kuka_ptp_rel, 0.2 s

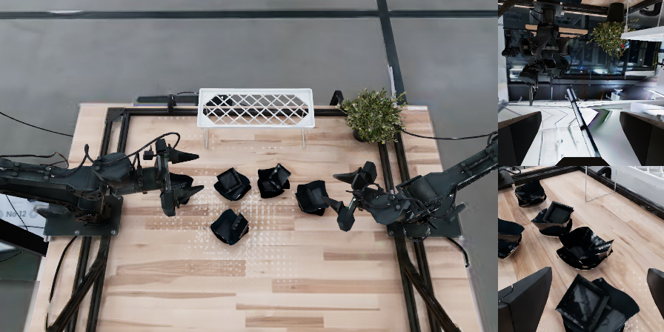R joints 25 37 21 -20 49 32, 32 -208 167, 46 77 -44, 86 -52 -2, 68. L joints 2 46 21 21 -10 -3, 38 136 259, 20 -98 -6, 98 21 -6, 80. Camera -303 10 1049, 41 0 -91, 0 -100 0

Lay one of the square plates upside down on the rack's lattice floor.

R: PTP_REL {A1 -2.97, A2 10.37, A3 9.48, A4 -8.05, A5 -5.09, A6 6.56}
R: GRIP(26.7)
